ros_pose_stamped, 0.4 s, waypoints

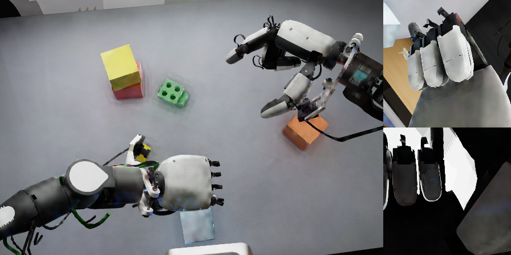R 437 -109 210, -38 93 1, -93 -38 0, 89, tips 34 133 70, 39 16 79, 26 76 4, 40 74 -8, 53 73 -26. L 271 29 89, -49 -3 -87, 5 -100 0, 89, tips 31 -132 73, 32 -18 78, 20 -73 12, 33 -72 -2, 47 -71 -15. Camera 162 22 974, 26 -3 -96, -11 -99 0
right_pose: {position: {x: 0.4372, y: -0.1094, z: 0.2098}, orientation: {x: -0.584, y: 0.394, z: 0.589, w: 0.396}}
right_gripper: {position: 0.0891}
right_thumb: {thumb_x: 0.0344, thumb_y: 0.1330, thumb_z: 0.0698}
right_index: {index_x: 0.0391, index_y: 0.0163, index_z: 0.0786}
right_middle: {middle_x: 0.0261, middle_y: 0.0758, middle_z: 0.0042}
right_ring: {ring_x: 0.0397, ring_y: 0.0736, ring_z: -0.0082}
right_little: {little_x: 0.0530, little_y: 0.0732, little_z: -0.0260}
left_pose: {position: {x: 0.2705, y: 0.0286, z: 0.0885}, orientation: {x: 0.967, y: 0.025, z: -0.252, w: 0.009}}
left_gripper: {position: 0.0886}
left_thumb: {thumb_x: 0.0306, thumb_y: -0.1323, thumb_z: 0.0730}
left_index: {index_x: 0.0317, index_y: -0.0178, index_z: 0.0779}
left_middle: {middle_x: 0.0199, middle_y: -0.0726, middle_z: 0.0118}
left_ring: {ring_x: 0.0333, ring_y: -0.0717, ring_z: -0.0020}
left_little: {little_x: 0.0473, little_y: -0.0712, little_z: -0.0155}

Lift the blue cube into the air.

right_pose: {position: {x: 0.4354, y: -0.1079, z: 0.2100}, orientation: {x: -0.585, y: 0.392, z: 0.590, w: 0.393}}
right_gripper: {position: 0.0941}
right_thumb: {thumb_x: 0.0346, thumb_y: 0.1323, thumb_z: 0.0699}
right_index: {index_x: 0.0393, index_y: 0.0170, index_z: 0.0786}
left_pose: {position: {x: 0.2591, y: 0.0289, z: 0.0887}, orientation: {x: 0.966, y: 0.000, z: -0.258, w: 0.003}}
left_gripper: {position: 0.0935}
left_thumb: {thumb_x: 0.0308, thumb_y: -0.1316, thumb_z: 0.0731}
left_index: {index_x: 0.0318, index_y: -0.0184, index_z: 0.0778}
